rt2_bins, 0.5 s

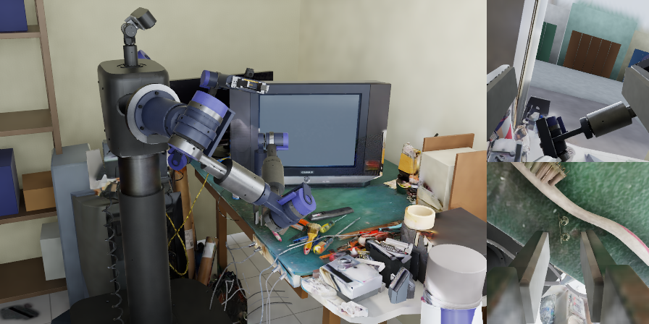R 350 -105 25, 0 0 -100, 63 -78 0, 19. L 337 -94 525, 0 -99 14, -96 4 26, 64. Camera -344 -1654 876, 35 87 -34, 93 -38 0

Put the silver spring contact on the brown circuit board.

0 128 128 127 128 128 128 205 128 128 128 128 128 128 74
